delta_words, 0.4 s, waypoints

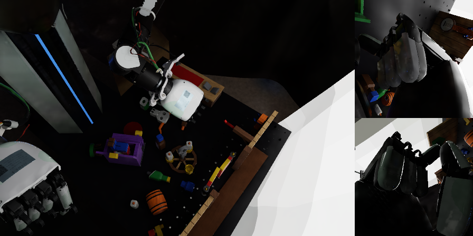R -202 451 65, 53 85 -2, -72 46 51, 0, tips 39 84 66, 39 59 69, 24 75 5, 40 72 -8, 55 71 -20. L -1 622 374, -14 98 14, 88 19 -43, 0, tips 20 -84 76, 18 -57 77, 14 -73 18, 31 -74 7, 48 -74 -3. Camera 665, 0 88 48, 100 0 0

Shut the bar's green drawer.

R up 1 tipaway 0t500500500i500500500 L right 4 down 10 away 5 tipaway 0m500500500
